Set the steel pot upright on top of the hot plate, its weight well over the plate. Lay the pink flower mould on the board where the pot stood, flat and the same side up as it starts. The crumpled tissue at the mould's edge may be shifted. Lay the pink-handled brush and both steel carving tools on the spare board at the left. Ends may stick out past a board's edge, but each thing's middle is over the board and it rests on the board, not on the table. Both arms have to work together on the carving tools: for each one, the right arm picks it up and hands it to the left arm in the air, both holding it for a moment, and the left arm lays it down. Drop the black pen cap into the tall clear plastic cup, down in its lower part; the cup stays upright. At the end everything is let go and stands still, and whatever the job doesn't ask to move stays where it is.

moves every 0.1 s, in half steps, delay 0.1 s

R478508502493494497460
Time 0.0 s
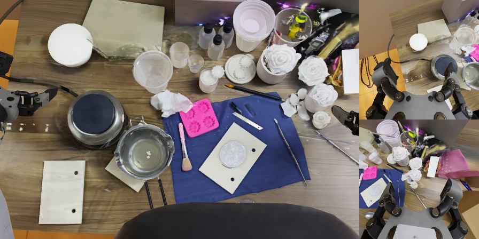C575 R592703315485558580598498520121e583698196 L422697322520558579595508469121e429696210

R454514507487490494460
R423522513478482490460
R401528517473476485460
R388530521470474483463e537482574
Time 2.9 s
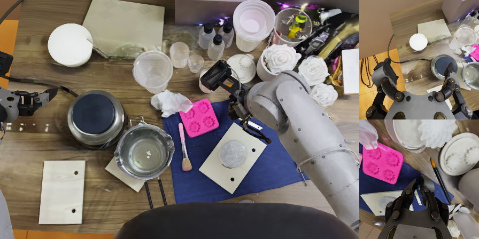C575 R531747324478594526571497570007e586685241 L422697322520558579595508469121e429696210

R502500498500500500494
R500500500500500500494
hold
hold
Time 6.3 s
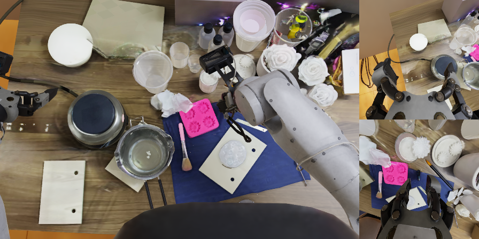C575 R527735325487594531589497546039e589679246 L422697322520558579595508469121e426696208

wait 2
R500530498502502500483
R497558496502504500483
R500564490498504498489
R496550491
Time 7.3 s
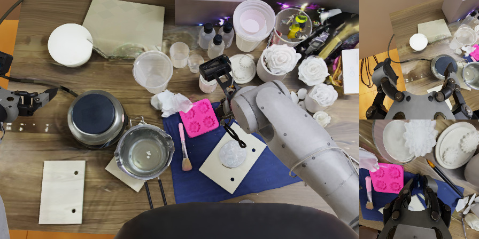C575 R528746325488594533590496544017e587682244 L422697322520558579595508469121e426696208

R498502498498498500489
R498502498498500500494
R498502498500500500494
R498502498500500500494
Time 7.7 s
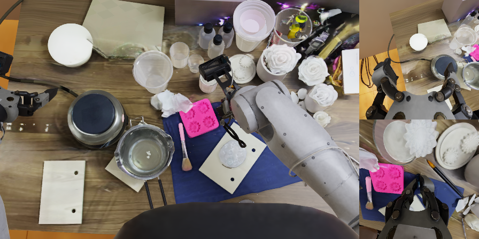C575 R527746325488594532590496544007e587682244 L422697322520558579595508469121e426696208

hold
R498476498 L500500500500500500460
R496448499 L500500500500500500460
R487406509 L500500500500500500462
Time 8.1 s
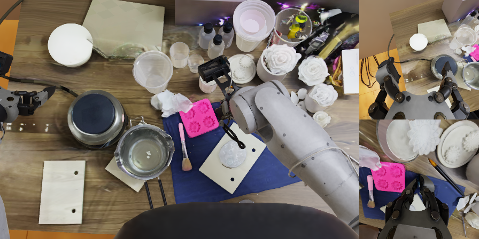C575 R526743324488594531590497544007e587680246 L422697322520558579595508469090e426695208

R485378515 L500500500500500500481
R452380527505494503494 L500500500500500500492e482496493
R425394535504492501494 Le480496492
R393428539502490502494e432446570
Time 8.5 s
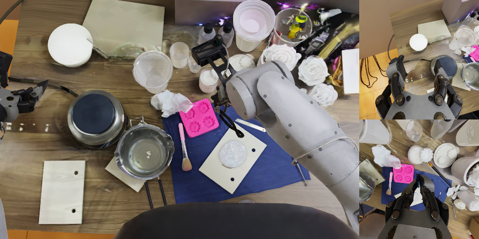C575 R521724327488594531589497546007e585675251 L422697322520558579595508470071e425695208

R376456544502486502494e413444565
R376478546502486498494
R370484543502486500494
R373498536502486502494 Le482496493
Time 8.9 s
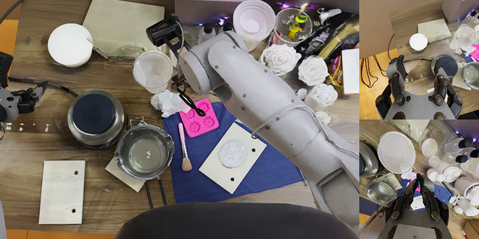C575 R498717335485594530585497553007e567666262 L422697322520558579595508469071e424695208

R384508532500488502494 Le480494494
R432528517500494500494 L510506490487500505500
R472542505 L523508479475500507500
R498532500500500498518 L541504470464500513500
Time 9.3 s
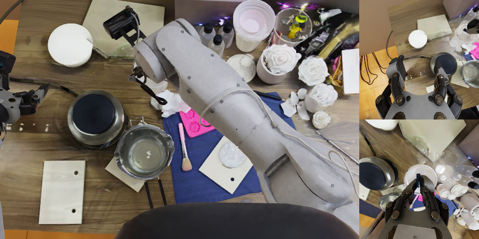C575 R479721340482593530581497558007e547660264 L424699320518566573595507469071e416692210

R502514500498500498518 L552506462452500515500e379446547
R496498501500500500514 L559506458448500516500e276362565
R498496502 L546518451444504527500
R502468502e516484511 L539524446440504530500e366296629
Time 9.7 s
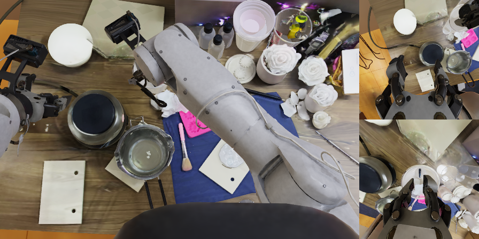C575 R479724340483594529581497558023e547660264 L437700312512589544595503468071e396675223

R502440502e526476518 L535520447440500528500e437302642
R552434494 L537518446438496526500e489312647
R592444480 L537518440430492530500e533316651
R625470470 L551520425429482532500e567330648
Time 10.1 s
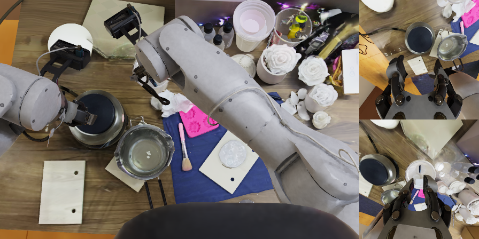C575 R484713337482594529581497559023e555659266 L448703304505599515593501463071e385650243

R638490466 L563518415429474534500e596352643
R642498463 L574518409455460531500e585400602
R644498463e639496459 L581520413484452525500e581382572
R637496462e632482455 L581522424516458509500
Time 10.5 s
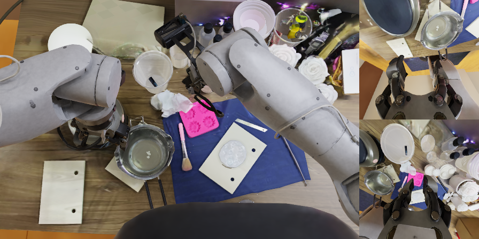C575 R509710330481594529581498559023e582663261 L465706289494598481598502481071e398630264

R640496465 L572524429534450508500e597322530
R609494475 L571532421547434509500e601368530
R580498481 L564542410554420516500e631392534
R539498491e537476483 L530560421547424522500e635416535
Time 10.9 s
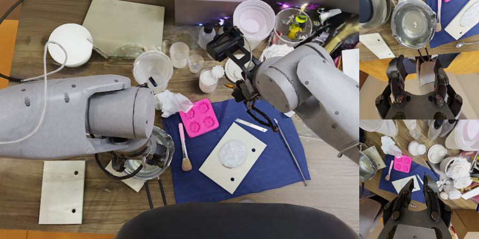C575 R532710323482594529581497558023e602660252 L484708280505599487599494492071e408614270

R516500497e522472498 L493576432542428531500e635440533
R509496502 L454568452535438536500e609456526
R505496503 L431554470526450538500e581468517
L430534483519468533500e552480508
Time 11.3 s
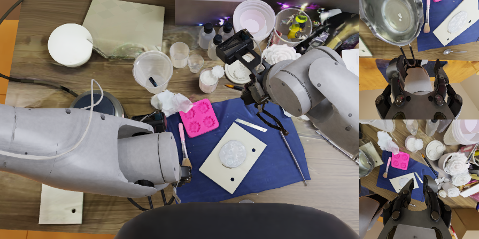C575 R535710322482594529581497558023e606657251 L493715272506600502599494515071e420608274

L458514492508490519500e521492504
L485504499
L490502500
L490502500
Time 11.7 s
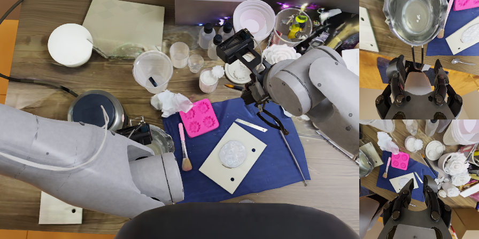C575 R535709322482594530581497558023e606657251 L488718271495600508597503524071e426606275

L492502501
L494500501
L496500501
hold
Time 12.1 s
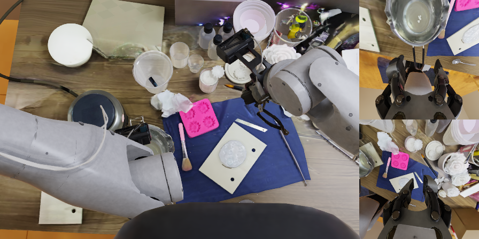C575 R535709322482594530581497558023e606657251 L487718271495600508597503524071e426606275

hold
hold
L500520500500500500488
L500540500500500500488
L500556498498500500492
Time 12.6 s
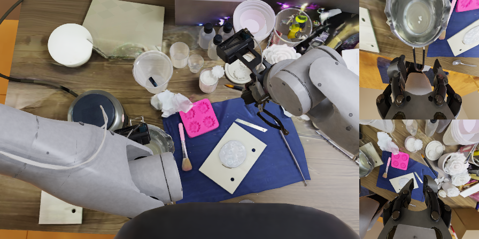C575 R535709322482594530581497558023e606657251 L487720271495600508597503524064e427607275

L499562496e533530512
L499548496e530518509
L498532498
L500516500
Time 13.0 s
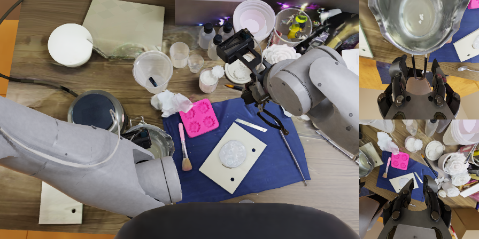C575 R535709322482594530581497558023e606657251 L486730271494600507597504525059e431613277

L502508498
L502504500500500500460
L502502500500500500460
L502500500500500500460
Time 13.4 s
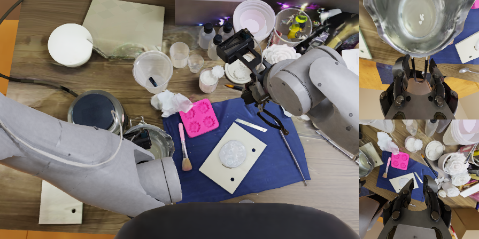C575 R535709322482594530581497558023e606657251 L486732271494600507597504525044e432614277

L502500500500500500460e510492500
L502500500500500500460e510492500
L502500500500502500460
hold
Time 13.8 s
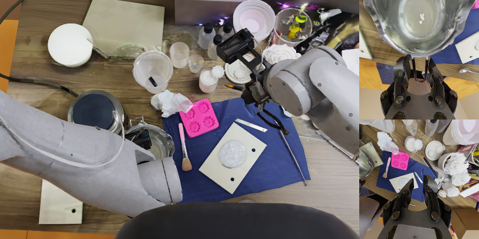C575 R535709322482594530581497558023e606657251 L486732271494600507597504525042e433613277

hold
L502474500
L502448500
L501422504
L499410506
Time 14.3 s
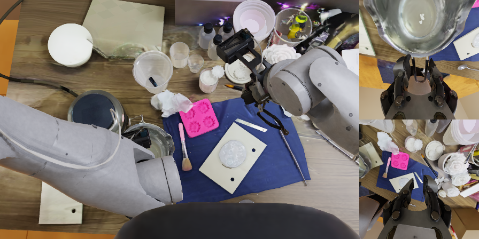C575 R535709322482594530581497558023e606657251 L486726270493600507597505524042e431608276

L486414513504514497490
L473424517504526497490e462422458
L461448522502530500490e468432459
L452468527502532502490
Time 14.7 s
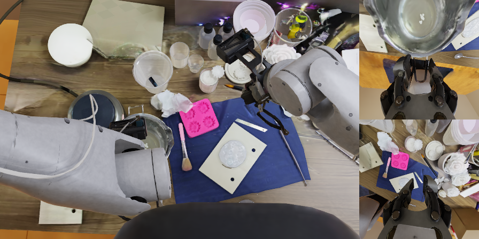C575 R535709322482594530581497558023e606657251 L483710272496600507599503511042e424595270

L450486524502530502490
L451492521502530500490e484462470
L453496519500532500490e494458471
L445496523501532504490
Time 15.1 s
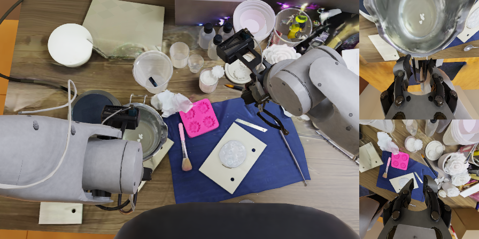C575 R535709322482594530581497558023e606657251 L474707275499600509599502487042e418587264

L449496522500532502490
L450496526502532502490
L452496527502532502490
L452496527502530502490
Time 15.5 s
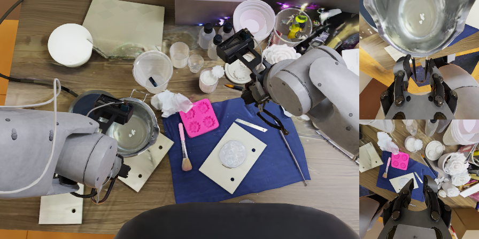C575 R535709322482594530581497558023e606657251 L464707279501600509592503462042e416582259

L453496529502530502490
L455498529500532502490e479498488
L455498533500532502490e480502490
L460498534502530500490
